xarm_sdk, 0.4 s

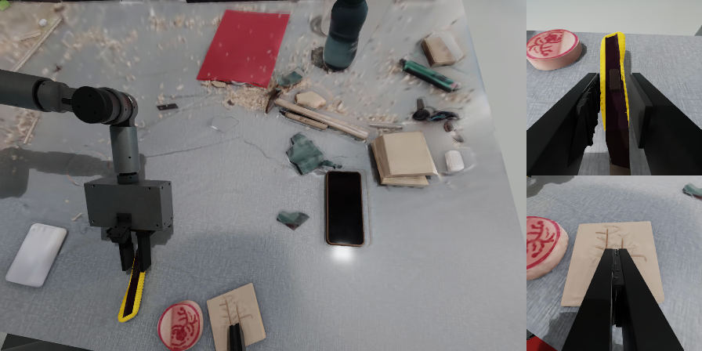R 395 -271 36, 29 71 -64, 93 -38 0, 0. L 317 -45 44, -57 -59 -57, -72 69 0, 24. Camera 517 -254 561, 19 33 -92, 77 -63 -7
right.set_servo_cartesian([395.2, -270.7, 36.4, 179.6, -50.1, 68.1])
right.set_gripper_position(0)
left.set_servo_cartesian([317.4, -45.3, 44.0, -179.7, -55.2, -134.0])
left.set_gripper_position(288)

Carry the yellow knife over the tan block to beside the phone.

left.set_servo_cartesian([318.0, -44.4, 65.6, -179.8, -55.2, -134.0])
left.set_gripper_position(0)
